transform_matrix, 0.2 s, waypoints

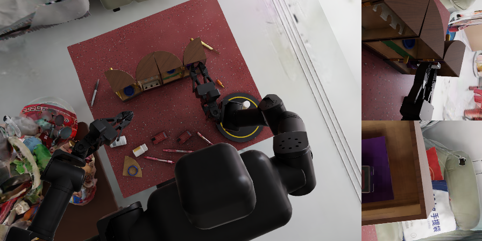R 492 -176 128, 100 -7 0, -7 -99 -14, 23. L 369 160 256, 32 -82 -47, -93 -37 0, 0. Camera 138 42 1349, 12 -5 -99, -38 -92 0
right matrix: -0.008 -0.068 0.998 0.492 -0.135 -0.988 -0.069 -0.176 0.991 -0.135 -0.001 0.128; gripper: 0.023
left matrix: 0.169 -0.930 0.325 0.369 -0.438 -0.366 -0.821 0.160 0.883 -0.003 -0.469 0.256; gripper: 0.000

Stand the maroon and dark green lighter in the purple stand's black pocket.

right matrix: -0.002 -0.070 0.998 0.493 -0.028 -0.997 -0.070 -0.171 1.000 -0.028 0.000 0.124; gripper: 0.005
left matrix: 0.170 -0.930 0.326 0.369 -0.438 -0.367 -0.820 0.160 0.883 -0.003 -0.470 0.255
